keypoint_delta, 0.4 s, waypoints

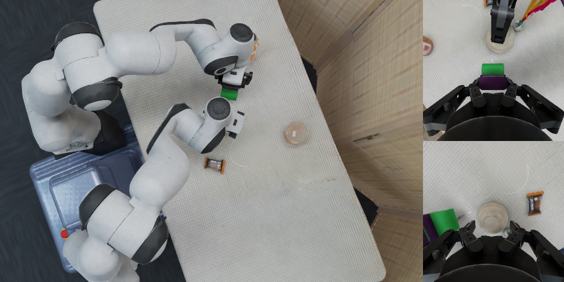R 24 1408 217, 1 100 2, -35 2 -94, 85. L 73 1385 368, -4 98 -20, -98 0 19, 59. Camera 1495, 0 99 11, 100 0 0

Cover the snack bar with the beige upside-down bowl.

R498500509496503491500497499 L500500500539500492460500507
